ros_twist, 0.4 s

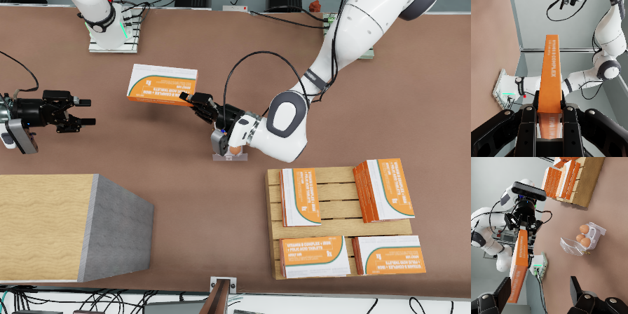R 518 -372 328, -17 95 -27, 28 -22 -93, 73. L 471 -113 331, -43 -90 0, 0 0 100, 25. Camera 876 35 1040, -32 0 -95, -2 100 0

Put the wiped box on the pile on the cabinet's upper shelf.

right_twist: {linear: {x: -0.070, y: 0.103, z: 0.023}, angular: {x: 0.32, y: 0.50, z: 0.38}}
right_gripper: {position: 0.072}
left_twist: {linear: {x: -0.001, y: 0.001, z: 0.000}, angular: {x: 0.00, y: 0.00, z: 0.00}}
left_gripper: {position: 0.000}
